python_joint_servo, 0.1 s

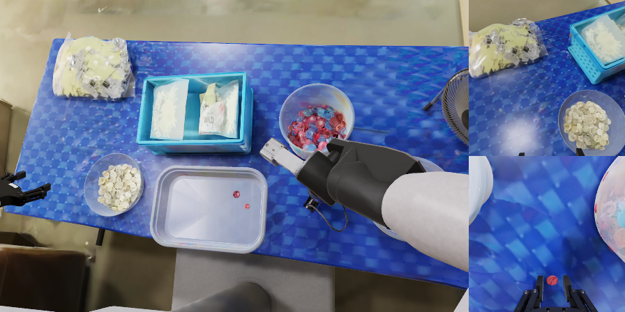R joints 40 36 -103 -72 63 40 -8, 269 -202 16, 0 0 -100, 76 -65 0, 27. L joints 31 17 -34 -94 14 19 -57, 265 430 177, 53 -21 -82, -38 -93 -1, 70. Camera 150 -197 869, 24 22 -94, 6 -97 -22
right.servo_j([0.696, 0.624, -1.797, -1.253, 1.107, 0.705, -0.134])
right.gripper.move(0.027)
left.servo_j([0.541, 0.303, -0.598, -1.647, 0.245, 0.338, -1.002])
left.gripper.move(0.070)

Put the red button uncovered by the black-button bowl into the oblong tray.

right.servo_j([0.688, 0.612, -1.802, -1.225, 1.101, 0.688, -0.121])
right.gripper.move(0.023)
